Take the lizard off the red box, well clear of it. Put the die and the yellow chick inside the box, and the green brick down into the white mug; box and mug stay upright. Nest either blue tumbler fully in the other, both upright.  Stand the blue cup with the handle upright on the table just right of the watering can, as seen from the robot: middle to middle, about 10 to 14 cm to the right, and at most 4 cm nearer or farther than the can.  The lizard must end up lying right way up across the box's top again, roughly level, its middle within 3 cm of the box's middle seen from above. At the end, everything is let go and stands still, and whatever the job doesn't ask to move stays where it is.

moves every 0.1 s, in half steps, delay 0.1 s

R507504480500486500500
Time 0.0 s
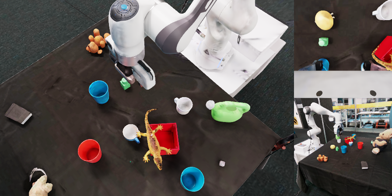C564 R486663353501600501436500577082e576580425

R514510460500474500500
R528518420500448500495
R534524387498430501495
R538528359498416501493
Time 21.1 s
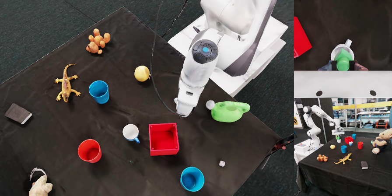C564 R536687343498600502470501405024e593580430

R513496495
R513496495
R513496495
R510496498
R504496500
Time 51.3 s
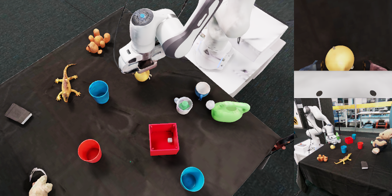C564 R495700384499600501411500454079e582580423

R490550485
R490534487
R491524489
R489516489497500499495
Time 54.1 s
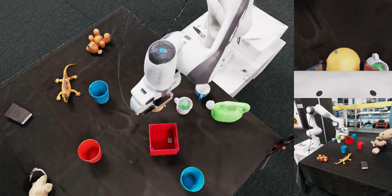C564 R509681327497600499426497433058e575582415

R538480344504478494500
R527498381504482494500
R515512416504488494500
R507516454505492496500
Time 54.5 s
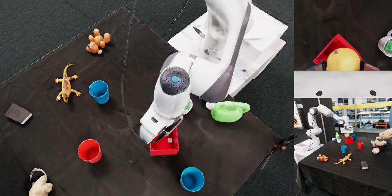C564 R514681310499600498432498427058e566584409

R503512475506496498500
R502500488
R505490496
R506484500
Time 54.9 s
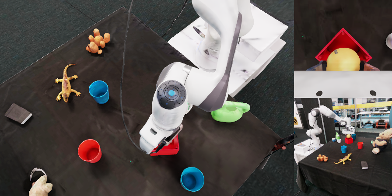C564 R514685306501600498433499426058e560587406

R505482502
R505484502
R506484504
R506486504
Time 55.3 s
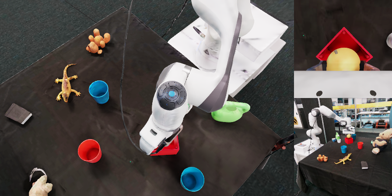C564 R514684306501600499433499426058e560587406

R502488506
R499490507
R497494510
R499496509
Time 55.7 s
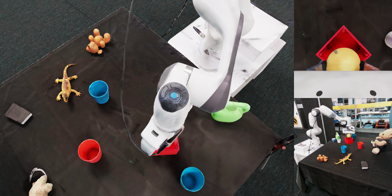C564 R514683306500600500433500426058e561587406

R500496506
R502498506
R504500505
R504502505
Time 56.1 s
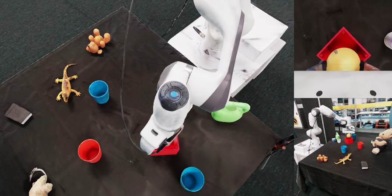C564 R514682306500600500433500426058e561587406

R502504506
R502504504
hold
hold
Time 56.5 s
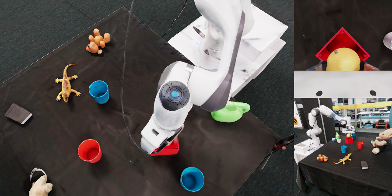C564 R514682307500600501433501426058e561587406

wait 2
R497518493
R495538489
R495558487
R496574484
R495582483
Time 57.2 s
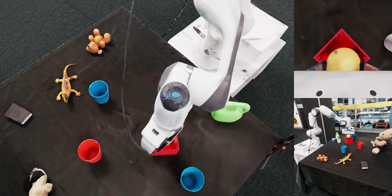C564 R514688308498600501434500425058e560587405

R496584480
R496576480
R496568480
R497552482
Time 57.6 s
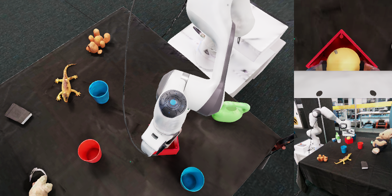C564 R514697307499600501434500425058e556590403

R499540481
R500528483
R500520483
R500516483497500499514
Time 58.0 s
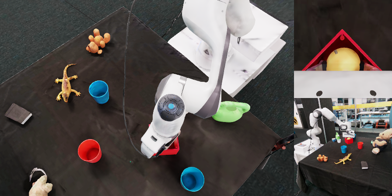C564 R514699307499600501434500425061e554591402

R498516484497500499512
R498516484497500499506
R498516486
R498516486
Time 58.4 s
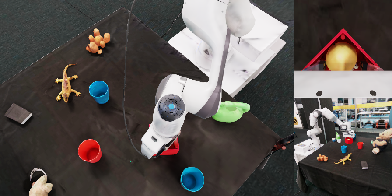C564 R514700307499600500434500425069e553591402

R499512487
R500484496
R503456503
R505408502499502498500
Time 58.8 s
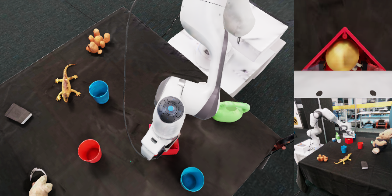C564 R513700305499600499434499425069e554591402

R510368503501504497500
R528370463504524494495
R543388426506542493495
R560432387506560489490
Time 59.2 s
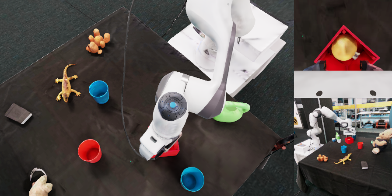C564 R514686300498600500427499432065e556591401

R568472358507568484490
R561500348507568480490
R546518347508568482490
R523528383507552484490
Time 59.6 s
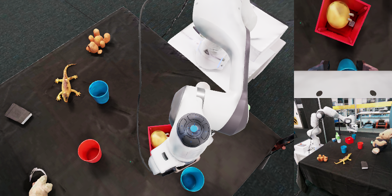C564 R527681280504600501407504463049e554596392

R507530417506536489490
R497520451505520491490
R496506474504512494490
R495492489503506497493
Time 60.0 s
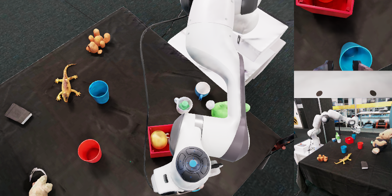C564 R528688269509600501403509478034e549605382

R498484496
R501480502
R502482504
R500484504
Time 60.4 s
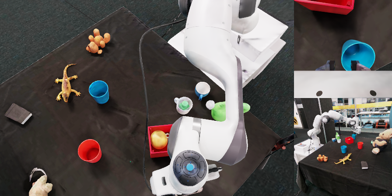C564 R528688268509600501403509479031e549607381

R500484506
R500486504
R502488504
R502492504
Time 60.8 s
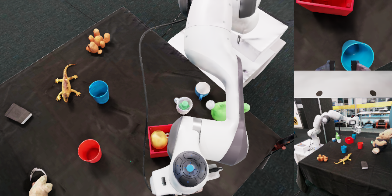C564 R528687268510600502403510479031e549607381

R502496504
R502498504
hold
hold
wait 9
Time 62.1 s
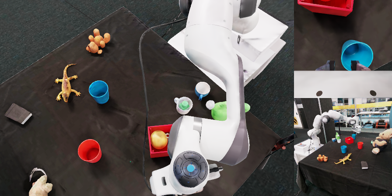C564 R528686268509600502403510479031e549607381

hold
hold
hold
hold
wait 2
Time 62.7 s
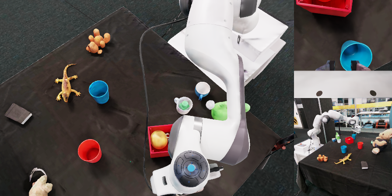C564 R528686269510599503403510479031e549606381

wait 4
R499516498
R499530498
R498542496
R500550494
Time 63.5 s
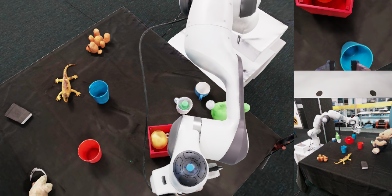C564 R528688270510599503403510479031e549606381

R501546491
R501540487
R500530485
R500520483
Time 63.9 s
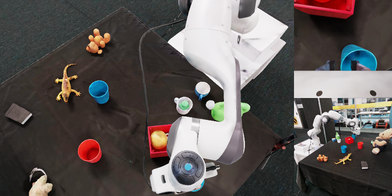C564 R528693271510599503403511479031e548607381

R500514483498500501495
R500512483498500501495
R500512483498500501490
R500512483498500501490
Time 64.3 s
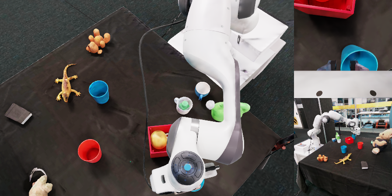C564 R528693270510599503403511479023e548607381

R500512483498500501490
R498510486498500501491
R499506487500500500493
R498500490501500502495
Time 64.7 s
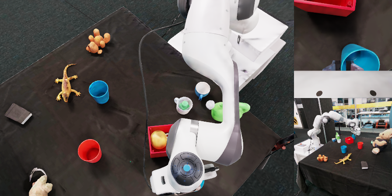C564 R528695269511599502403511479006e548608380

R497498493501500502495
R497496497
R497498503
R498498505
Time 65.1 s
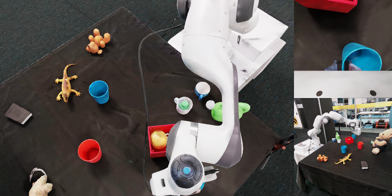C564 R528695268510599501403510479004e548609379

R499474507503500501505
R499450507
R489408515
R481374527
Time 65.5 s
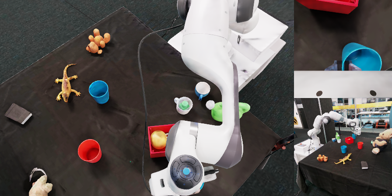C564 R526689268509600503403510479004e548607381

R461358557
R441358582
R418388611
R403422628499500492500
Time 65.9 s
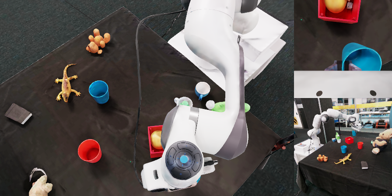C564 R515669276507600503402507480004e549601387

R399460638499500492500
R398486643500498494500
R402498646500498494500
R405498644498498494500
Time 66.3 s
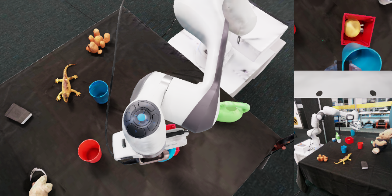C564 R497666292508600504402508480004e548596396

R406494642496500495500
R406492640496500495500
R407490637494500496500
R406492635494500496500
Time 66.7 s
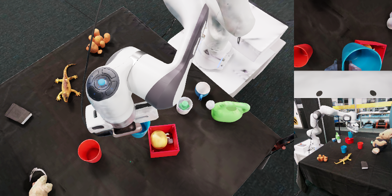C564 R479665312508600505402509480004e547594403

R407492633494500496500
R407492633494498496500
R408492630494498496500
R408492628493498494500
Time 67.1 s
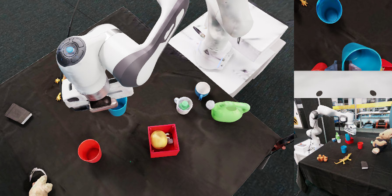C564 R458665334508600505402508480004e544593409

R408498619493500494500
R409506610493500494500
R432520577493500494500
R454532547493498492500
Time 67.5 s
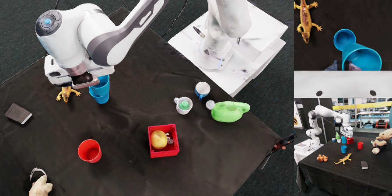C564 R445665351507600505402508481004e541594412

R478534520493498494500
R487528505491498495500
R494516500492498497500
R496506500491498499500
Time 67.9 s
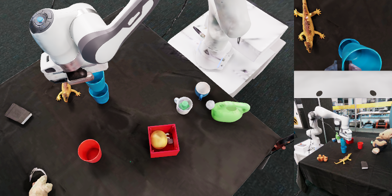C564 R443670353510599506402511481004e538596412

R496500500491498499500
R496500500491498499500
R496500502491498499500
R498500501493498499500
R498502501493498499500
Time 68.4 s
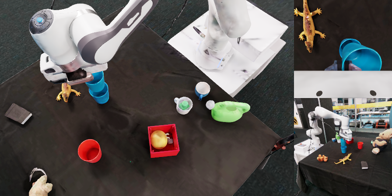C564 R442669353510599504403510480004e538596412

hold
hold
R504502500
R506502500
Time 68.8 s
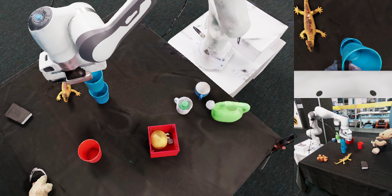C564 R441669353510599502403510479004e538596413

R506504500
R504502500
R504502500
hold
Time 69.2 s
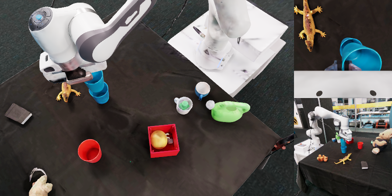C564 R442670353510599502403510479004e538596413

hold
R502496499
R502496499
R503496501
R503496501
R501496502
R501496502
R501496502
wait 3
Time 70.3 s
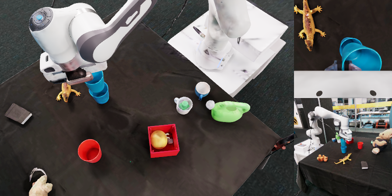C564 R442670353510599502403510479004e538596413

hold
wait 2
R500520500
R499538498
R497558497
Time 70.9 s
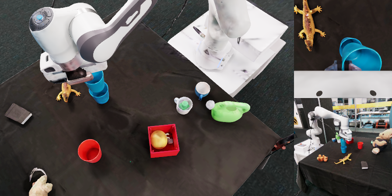C564 R442671353510599502403510479004e538596413

R494570496
R492576497
R490576496
R488568496
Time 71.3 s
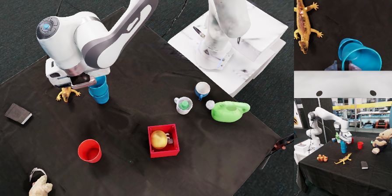C564 R443680353511599502403511478004e537597413

R486560497
R487546499
R485536500
R487524499
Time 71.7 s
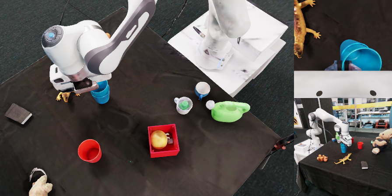C564 R444686353511599501403511479004e535598412

R486516497
R486514497
R486512497
R486512497503500503521
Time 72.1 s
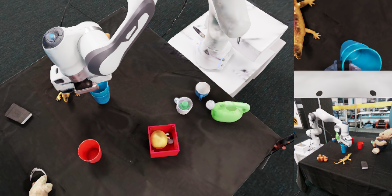C564 R444687353511599501403511479004e535598412

R486512497503500503521
R486512497503500503512
R488510496
R491506495
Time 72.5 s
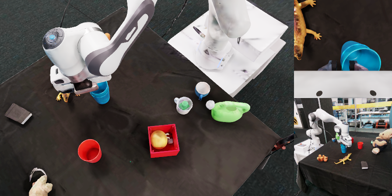C564 R443689354510599502403510478024e534599412

R493500494
R495496493
R501472497
R507450501
